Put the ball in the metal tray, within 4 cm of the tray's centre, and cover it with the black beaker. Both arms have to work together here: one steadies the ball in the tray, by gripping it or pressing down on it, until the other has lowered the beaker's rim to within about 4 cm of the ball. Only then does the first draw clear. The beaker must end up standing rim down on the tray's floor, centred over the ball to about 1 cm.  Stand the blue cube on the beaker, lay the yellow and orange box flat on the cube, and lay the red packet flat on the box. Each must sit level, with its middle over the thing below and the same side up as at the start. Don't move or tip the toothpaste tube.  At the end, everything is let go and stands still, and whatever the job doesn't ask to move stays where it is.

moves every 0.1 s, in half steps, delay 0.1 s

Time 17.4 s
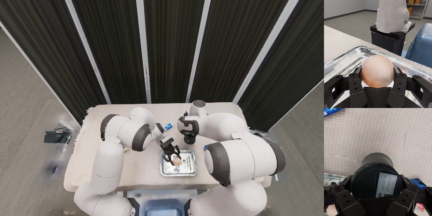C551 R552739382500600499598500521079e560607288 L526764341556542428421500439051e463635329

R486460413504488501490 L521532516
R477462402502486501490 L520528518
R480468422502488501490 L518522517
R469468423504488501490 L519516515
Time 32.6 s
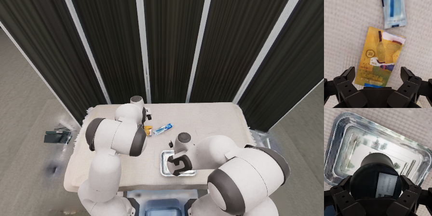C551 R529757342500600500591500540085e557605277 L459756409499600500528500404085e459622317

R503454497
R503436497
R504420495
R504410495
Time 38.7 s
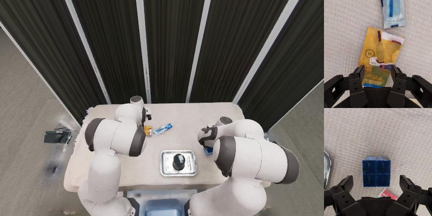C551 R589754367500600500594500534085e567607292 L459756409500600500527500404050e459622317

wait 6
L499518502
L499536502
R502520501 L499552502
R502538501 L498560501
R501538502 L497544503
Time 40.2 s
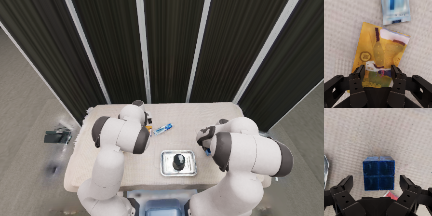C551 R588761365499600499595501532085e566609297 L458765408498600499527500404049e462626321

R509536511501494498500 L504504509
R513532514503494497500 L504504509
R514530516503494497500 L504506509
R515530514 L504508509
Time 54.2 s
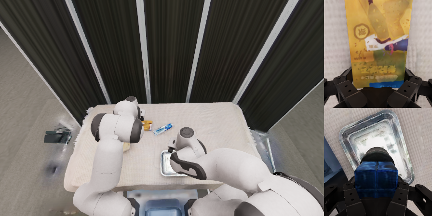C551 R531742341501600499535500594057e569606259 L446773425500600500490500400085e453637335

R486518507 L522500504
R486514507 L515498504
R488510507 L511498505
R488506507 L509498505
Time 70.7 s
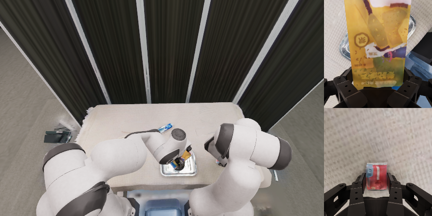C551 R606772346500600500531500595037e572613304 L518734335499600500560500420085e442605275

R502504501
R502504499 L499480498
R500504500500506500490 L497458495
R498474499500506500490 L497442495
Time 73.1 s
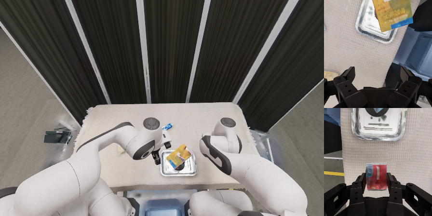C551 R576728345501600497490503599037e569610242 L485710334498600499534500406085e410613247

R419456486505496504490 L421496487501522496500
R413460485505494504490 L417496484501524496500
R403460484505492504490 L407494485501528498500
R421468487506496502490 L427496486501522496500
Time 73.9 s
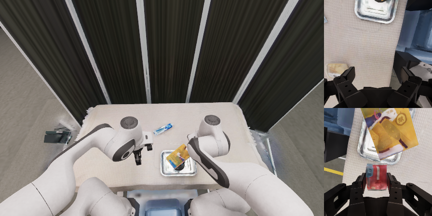C551 R553720344500600499471501596037e575614234 L464706332498600500517500401085e400624233

R418490488502498501490e526502505 L472508490499512496500
R420494489501498502490e522498512 L486510492499508496500
R418496488501496502490 L492512492499506498500
R422500491501498502490 L494514492
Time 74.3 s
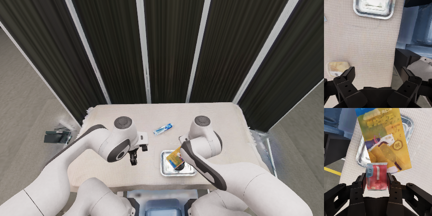C551 R542719342500600500462501593037e578614236 L461705332500600500515500401085e398627231

R441500494 L496512493
R451502499501506502490 L495512495e485510502
R456502501501508502490 L497506497e485508502
R458502501501508502490
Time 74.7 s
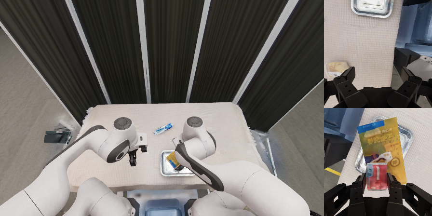C551 R536719341501600499457501590037e580613239 L460707331499600499513499401085e398628230

R460502504503508503490 L507498498
R462502504503510503490 L509498498
R464502505503510503490 L506498500
R464504503503510503490
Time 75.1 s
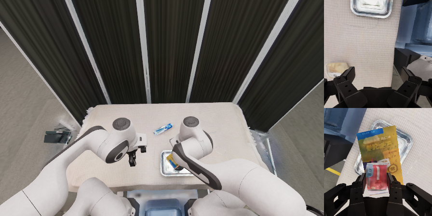C551 R532719341501600498454502589037e579612241 L461707331500600500512500401085e396628230

R464504503503510503490
R470504504505512504490
R476502504505514504490
R480502505505514504490
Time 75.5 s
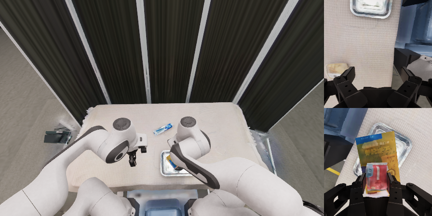C551 R530720341501600498453502588037e579612242 L461707331500600499512499401085e396628231

R482500504503514503490
R482500504503514503490
R482500504503514503490
R487502503503512503490
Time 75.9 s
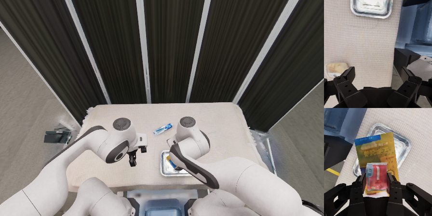C551 R529719341501600499455502589037e579612243 L461707331500600500513500401085e396628231

R493502502503508503490
R498502501502506501490
hold
R502502499
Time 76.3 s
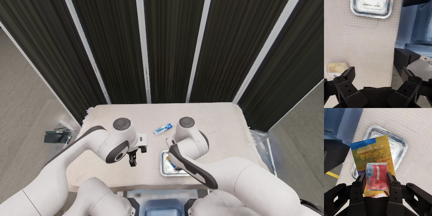C551 R527719341500600500459500591037e578611243 L461707331500600500513500401085e396628231

R502502499
R504502499
R504502499
R504502499
R504502499
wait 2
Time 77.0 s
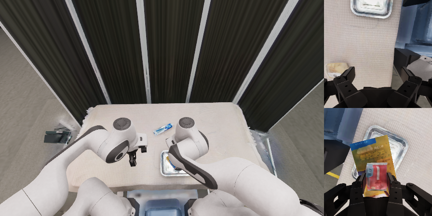C551 R527720341500600500459500591037e578611243 L461707331500600499513499401085e396628231

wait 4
R501508498
R499514496
R499520496
R499522496
R499518496
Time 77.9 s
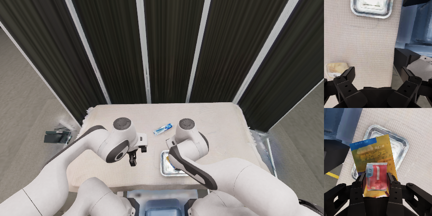C551 R528722341500600500459500591037e578611243 L461707331500600499513499401085e396628231

R499518498
R498520499
R498520501
R499516502
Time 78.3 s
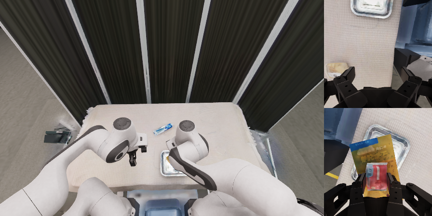C551 R528724340500600501459499591037e578611243 L461707331500600499513499401085e396628231

R499510502
R499506502
R499504504
R499502504
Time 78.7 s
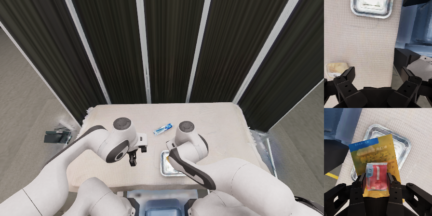C551 R528725340500600500459500591037e577611244 L461707331500600499513499401085e396628231

R499504502
R499502502
hold
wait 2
R499498504
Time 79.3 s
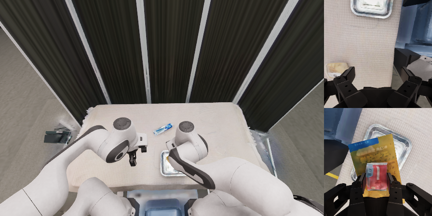C551 R528726340500600500459500591037e577610245 L461707331500600499513499401085e396628231

R499498504
R499498504
hold
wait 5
R501498498500500500540
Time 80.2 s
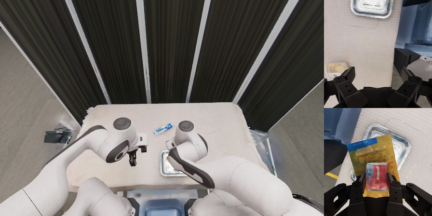C551 R527725341500600500459500591037e577610245 L461707331500600499513499401085e396628231

R501498498500500500540
R501496496500500500540
R504492495500500500539
R504462495500500500530
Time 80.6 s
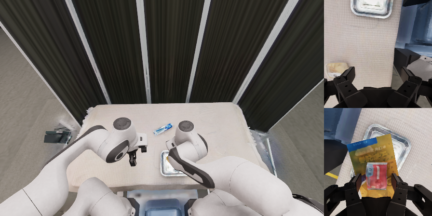C551 R527725341500600500459500591064e577610245 L461707331500600499513499401085e396628231

R504434495500500500521
R504392493500500500512
R503364490
R504362486
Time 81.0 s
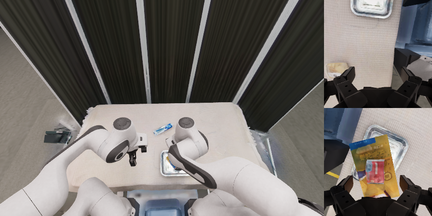C551 R527715342501600500459500591085e579612242 L461707331500600499513499401085e396628231

R502374484
R503418480
R501456480
R499484479
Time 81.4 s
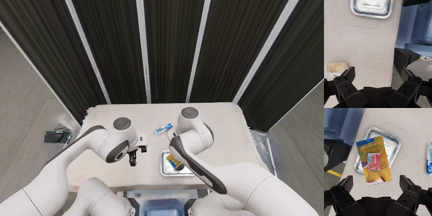C551 R528700342500600502459498591085e582615236 L461707331500600499513499401085e396628231

R499498479
R499498481
R499498481
R498498485
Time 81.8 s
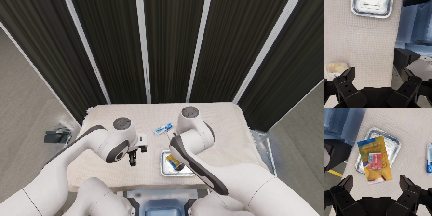C551 R528700341500600501459500591085e582616235 L461707331500600499513499401085e396628231

R497496489
R498496493
R497496495
hold
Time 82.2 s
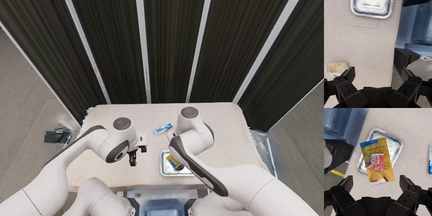C551 R528700340500600500459500591085e582616235 L461707331500600499513499401085e396628231

hold
hold
hold
hold
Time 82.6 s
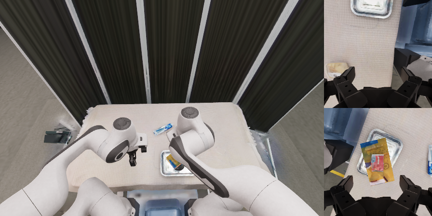C551 R528699340500600500458500591085e583616234 L461707331500600499513499401085e396628231

hold
hold
hold
hold
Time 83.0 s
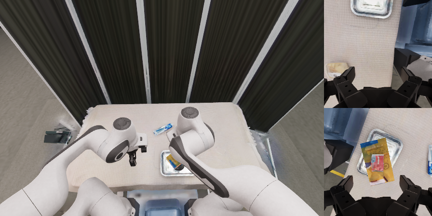C551 R528699340500600500458500591085e583616234 L461707331500600499513499401085e396628231

hold
hold
hold
hold
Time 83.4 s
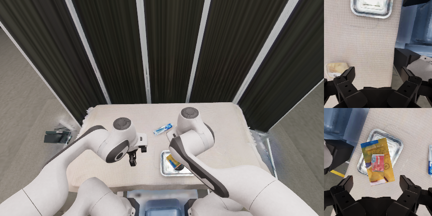C551 R528699340500600500458500591085e583616234 L461707331500600499513499401085e396628231

hold
hold
hold
hold
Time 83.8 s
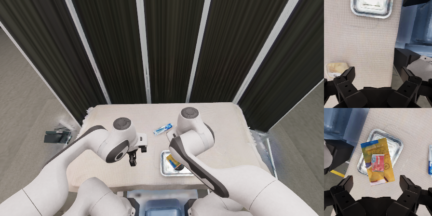C551 R528699340500600500458500591085e583616234 L461707331500600499513499401085e396628231

done
